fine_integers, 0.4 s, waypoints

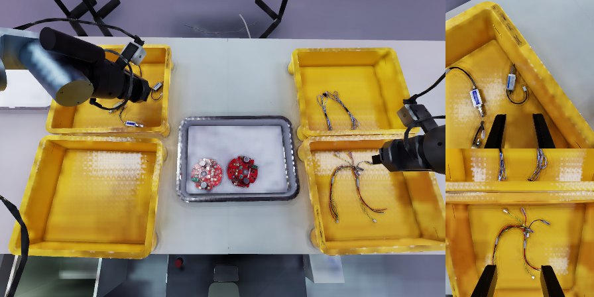R 244 -375 150, 10 1 -99, 3 -100 -1, 45. L 470 247 88, 42 -28 -86, -54 -84 1, 25. Camera 130 17 611, 29 -1 -96, 1 -100 1
24411,-37545,14976,-31291,-435,-1635,4540,46991,24689,8813,27773,-8028,7527,2486

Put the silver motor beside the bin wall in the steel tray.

24411,-37545,14976,-31291,-435,-1635,4540,49533,25295,7055,27350,-8461,7861,2513
